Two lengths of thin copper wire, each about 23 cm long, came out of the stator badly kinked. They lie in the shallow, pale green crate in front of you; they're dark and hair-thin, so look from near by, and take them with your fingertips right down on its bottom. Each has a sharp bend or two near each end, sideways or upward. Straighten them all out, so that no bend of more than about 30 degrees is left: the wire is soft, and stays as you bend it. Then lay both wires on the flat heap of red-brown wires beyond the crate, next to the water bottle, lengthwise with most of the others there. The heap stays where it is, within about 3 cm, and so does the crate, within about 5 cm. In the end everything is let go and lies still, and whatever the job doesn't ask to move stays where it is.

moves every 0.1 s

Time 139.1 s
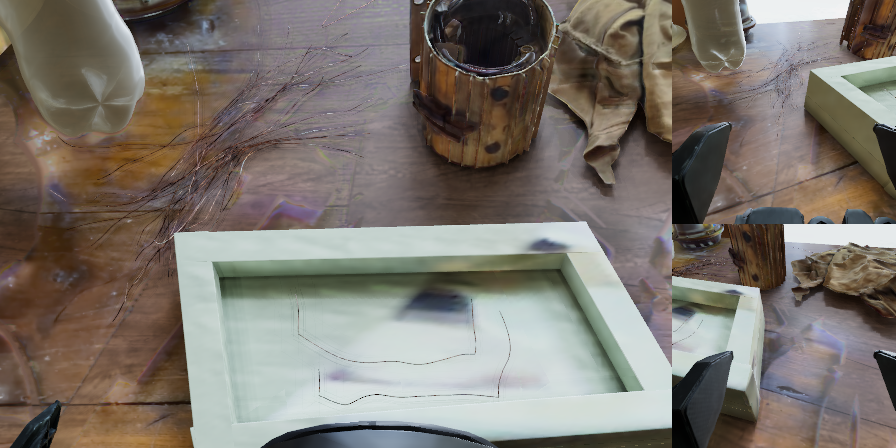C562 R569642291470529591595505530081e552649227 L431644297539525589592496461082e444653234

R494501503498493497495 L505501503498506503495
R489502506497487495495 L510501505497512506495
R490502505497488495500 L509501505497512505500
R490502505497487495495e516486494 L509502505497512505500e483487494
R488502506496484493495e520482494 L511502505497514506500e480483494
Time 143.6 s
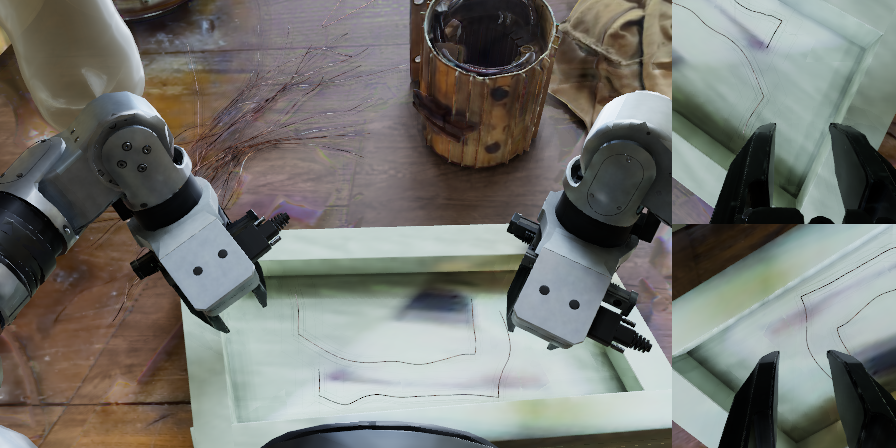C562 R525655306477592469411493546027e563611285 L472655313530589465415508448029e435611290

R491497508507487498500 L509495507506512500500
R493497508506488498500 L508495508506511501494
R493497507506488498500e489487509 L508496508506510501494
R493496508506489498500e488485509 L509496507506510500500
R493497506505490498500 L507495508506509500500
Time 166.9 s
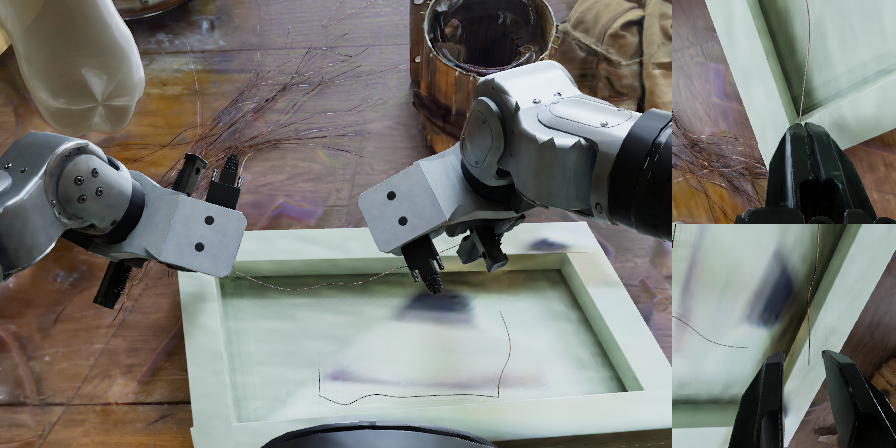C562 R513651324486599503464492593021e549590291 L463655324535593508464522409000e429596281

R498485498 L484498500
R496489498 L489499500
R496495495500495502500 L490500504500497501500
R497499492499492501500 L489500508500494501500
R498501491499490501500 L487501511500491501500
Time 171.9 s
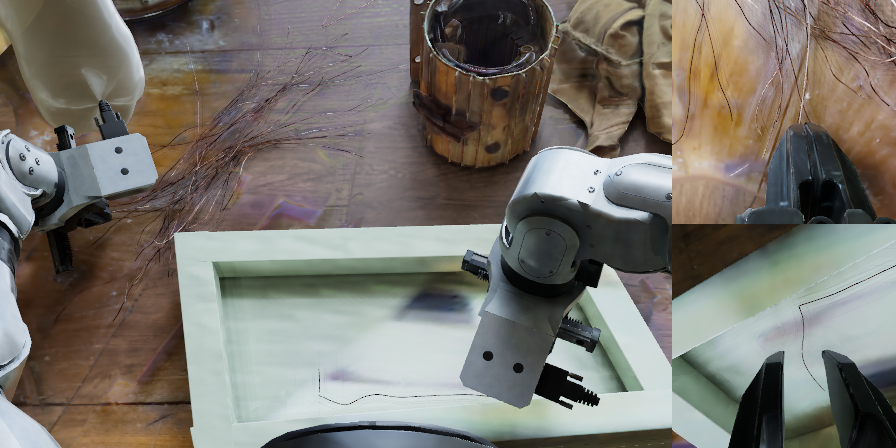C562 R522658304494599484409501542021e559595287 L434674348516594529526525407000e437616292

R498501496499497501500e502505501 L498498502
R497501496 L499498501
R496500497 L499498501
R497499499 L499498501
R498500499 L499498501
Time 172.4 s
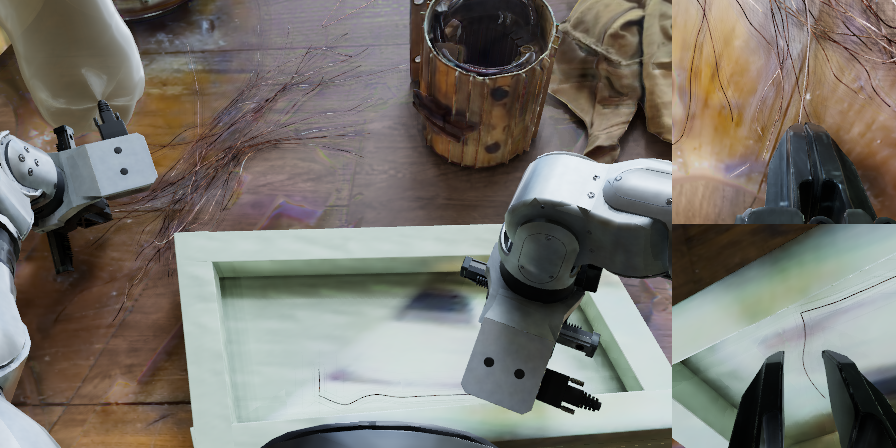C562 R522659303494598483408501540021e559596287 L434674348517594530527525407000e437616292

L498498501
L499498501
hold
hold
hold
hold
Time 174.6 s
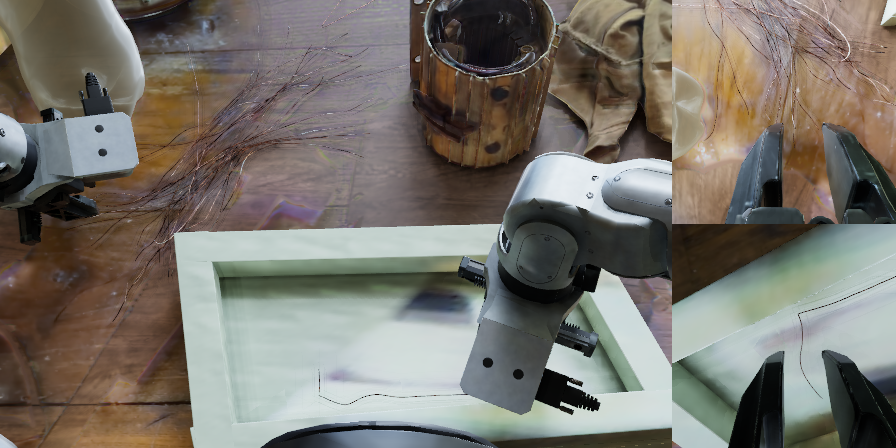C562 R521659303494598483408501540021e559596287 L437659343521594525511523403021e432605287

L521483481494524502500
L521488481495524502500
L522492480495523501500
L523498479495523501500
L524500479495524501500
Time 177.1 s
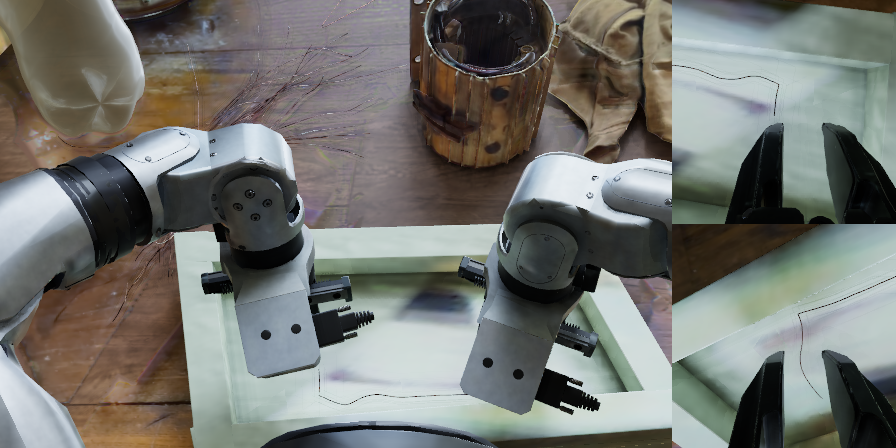C562 R521659303494598483408501540021e559596287 L481657304504594465401499486021e445600295

L509503491498507499500
L507503492498506499500
L506503493498506500500
L506503494498506500500e509496503
L505503494499505500500e509496503
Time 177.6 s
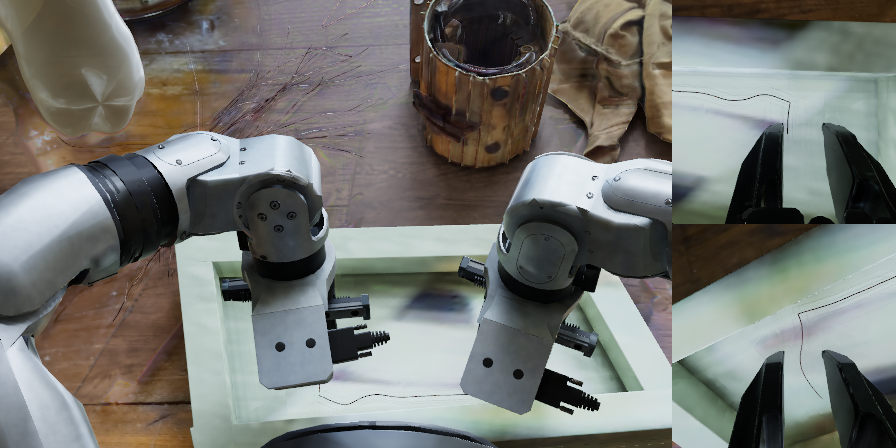C562 R521659303494598483408501540021e559596287 L483658302500593463400498494021e448600297

L505503494498504499500
L504502494498502499500
L503501496
L502501497
L502500497
L502500497
L502500497
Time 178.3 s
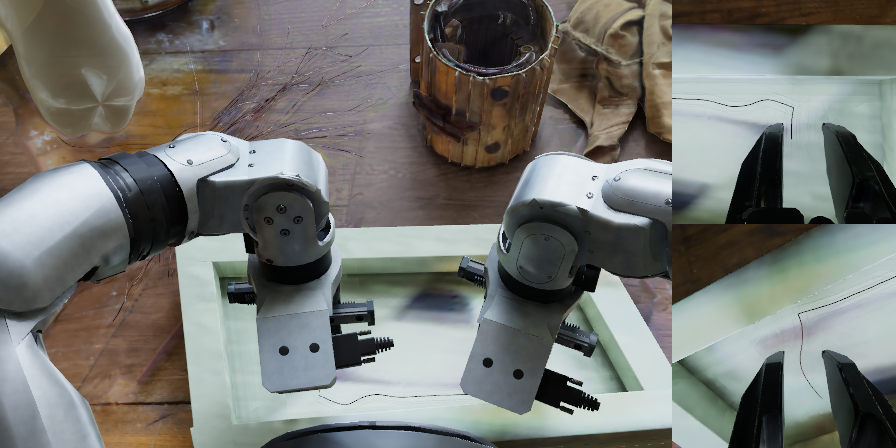C562 R521659303494598483408501540021e559596287 L484659301500593462400498496021e450599297

L502500497
L502500498
hold
hold
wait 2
L501505500
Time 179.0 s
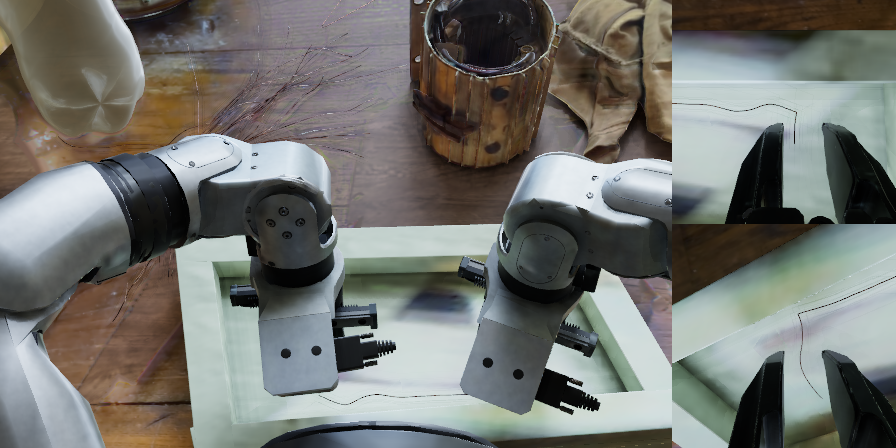C562 R521659303494598483408501540021e559596287 L485659300500592462400499497021e450599297

R499500500500501500500 L502509501500501500500
L501511502
R499500500 L499512504
R499499500 L498511503
L498510503
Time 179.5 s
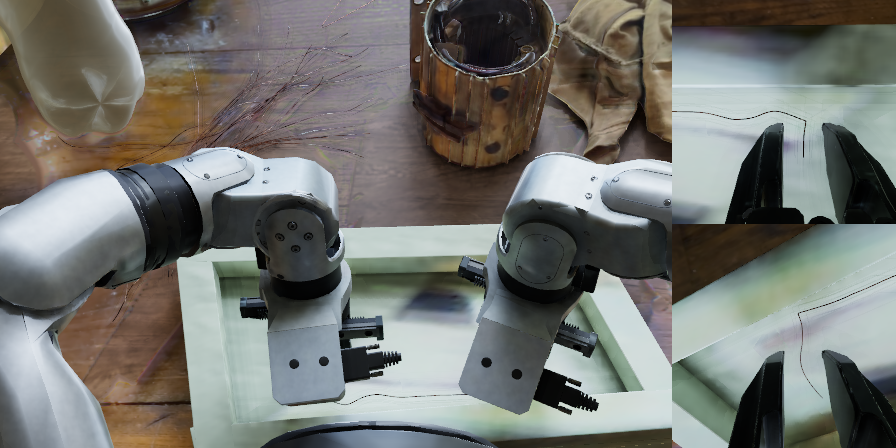C562 R521659303494598484409501540021e559596287 L486663300501592461400500497021e451602298

L498507503
L498505503
L498503503501501501479
L498502503501501501479
L497501503501500501492
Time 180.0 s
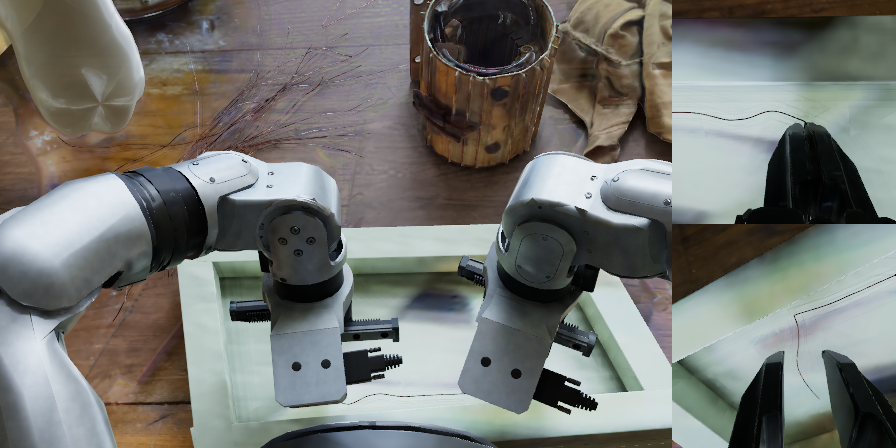C562 R521659303494598484409501541021e559596287 L486665300501592461400500498001e451603298

L497500502
L497500502
L498501501
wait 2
L499496501
L499492501
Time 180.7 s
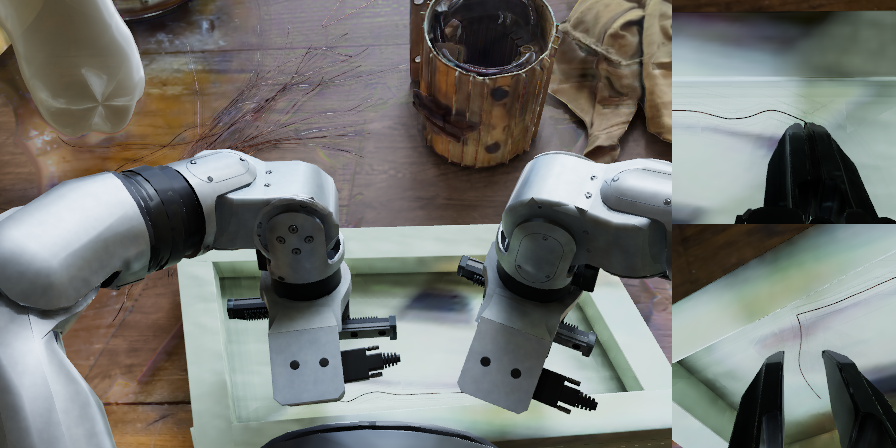C562 R521659303494598484409501541021e559596287 L485664301500593462400499497001e451603298

L500492500
L502491498
L503491498
L503490499
L503490499
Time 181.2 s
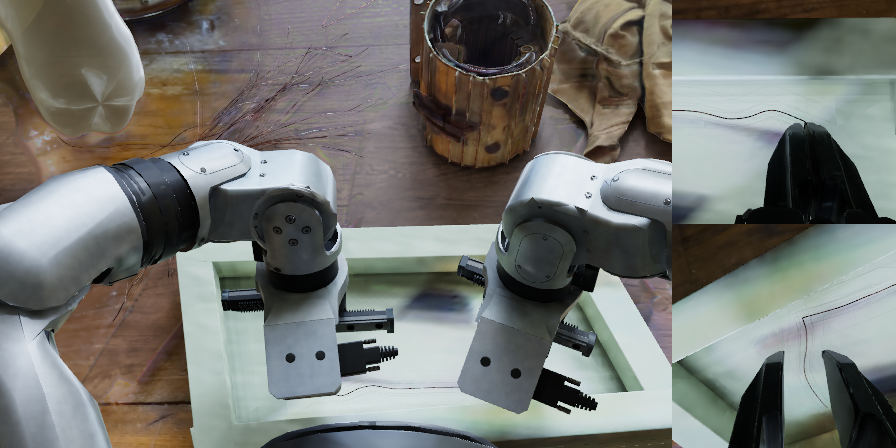C562 R521659303494598484409501541021e559596287 L485661301499593462400498497001e451601298

L503491499
L503492498
L503493498
L503492499e503491499
L503492499e504490499
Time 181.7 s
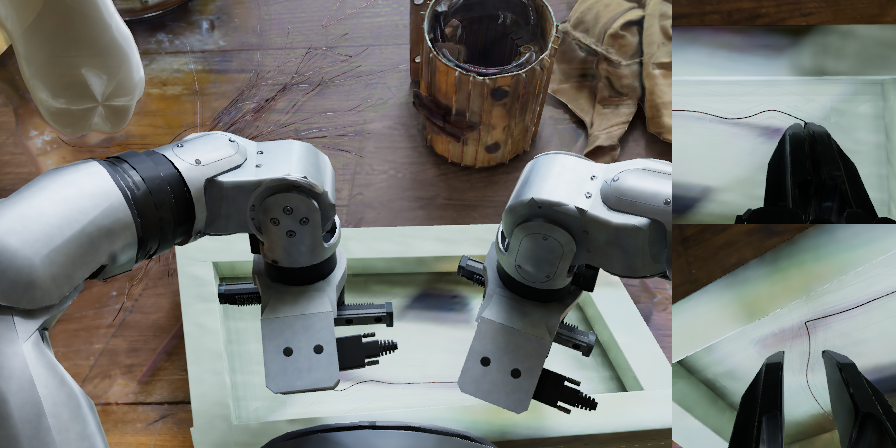C562 R521659303494598484409501541021e559596287 L484658301499593463400498498001e451599297

L503493498
L503494498
L503493499
L503493499
L502493499
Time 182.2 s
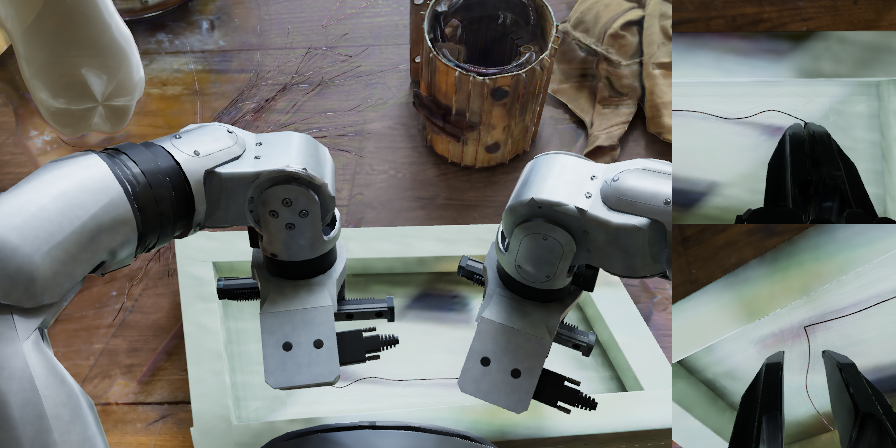C562 R521659303494598484409501541021e559596287 L485656301499593462400498497001e451596297

L502493499
L502493499
L503495498
L503496498e503494499
L503497499e503495499
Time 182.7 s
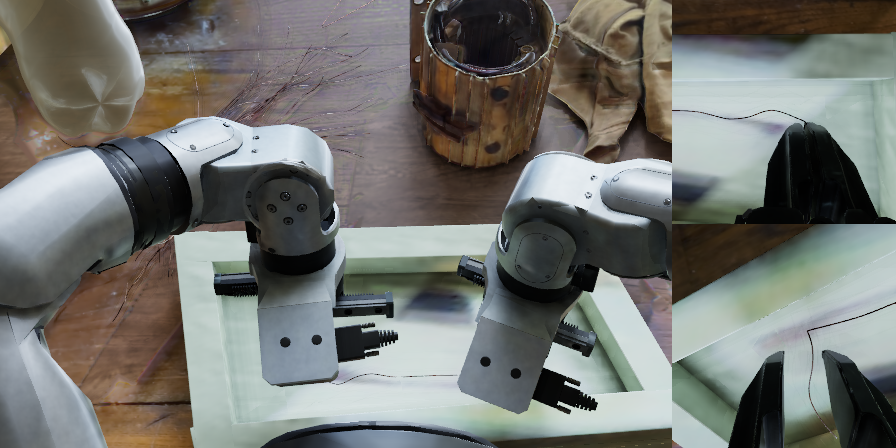C562 R521659303494598484409501541021e559596287 L484655301499593462400498498001e451595296

L502498499
L503499499
L503499499
L502499500
hold
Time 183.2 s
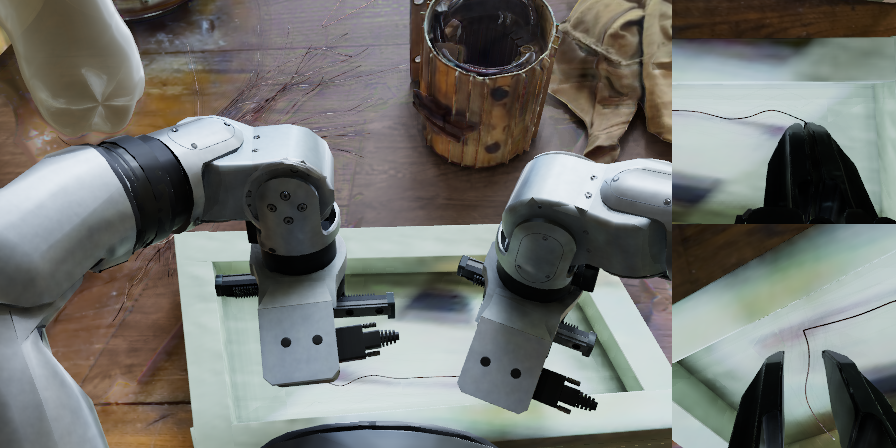C562 R521659303494598484409501541021e559596287 L485654301500592462400499497001e452594296

hold
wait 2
R499500500
R498500501
R498500501500500500478
R499500500500500500478
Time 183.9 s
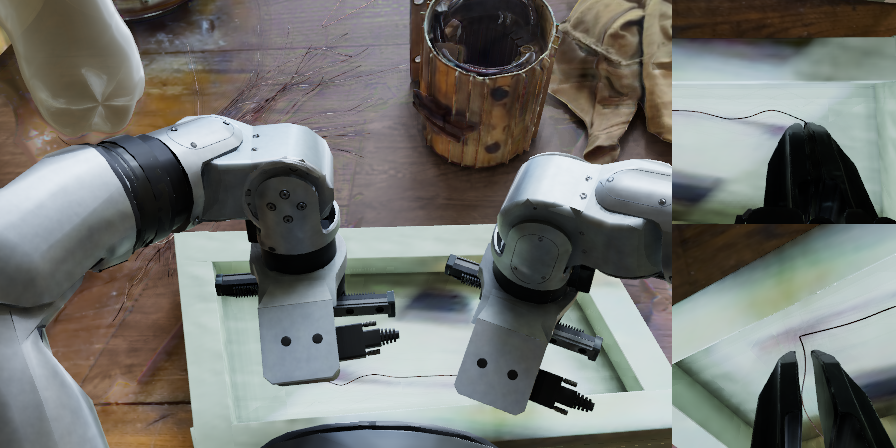C562 R521659303494598483408501540004e559596287 L485654301500592462400498497001e452594296

R500500501500501500491
hold
hold
hold
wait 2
R500499503499507500500 L499499504504495497500
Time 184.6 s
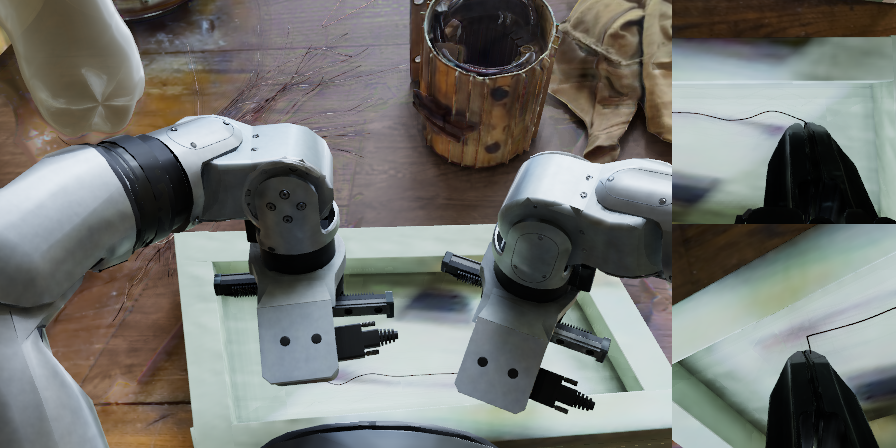C562 R521659303494598483409502542000e559596287 L484654301500592462400499497001e451594296

R500498507498514500500 L498499508508490495500
R501498508497519500500 L497499511511487494500
R501498508497520499500 L496500511511487494500
R501498508497520499500 L496500511511486493500
R501498508496520498500 L496500511510485494500
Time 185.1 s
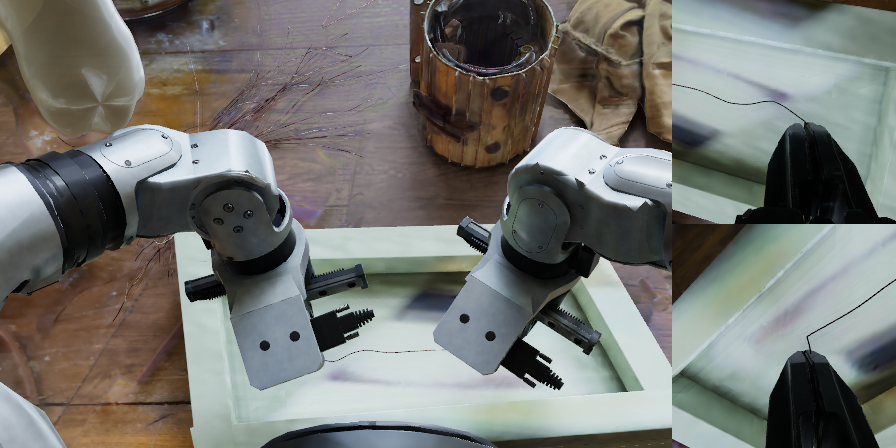C562 R521658307489598482424504565000e558595288 L483653306516596478403511477001e443591291

R501499507496520498500 L495500512510485494500
R501499507496521498500 L495501511509485495500
R501499507496521497500 L495501511509484495500
R501499508496521497500 L495502511508484495500
R501498507496520497500e497505503 L494502511508484495500
